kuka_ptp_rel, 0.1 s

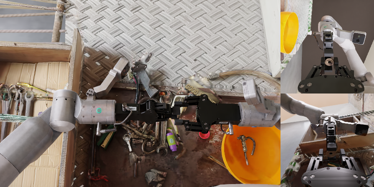R joints 54 53 -104 -87 72 -36 48, 320 -41 255, 1 100 0, 99 -1 -15, 37. L joints -19 40 50 -87 -122 54 -17, 320 -23 257, -1 -100 0, 14 0 99, 20. Camera 131 53 988, 31 0 -95, 1 -100 0

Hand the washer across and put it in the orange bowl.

R: PTP_REL {A1 -0.01, A2 0.02, A3 -0.01, A4 -0.06, A5 -0.04, A6 -0.01, A7 -0.06}
R: GRIP(38.0)
L: GRIP(8.2)
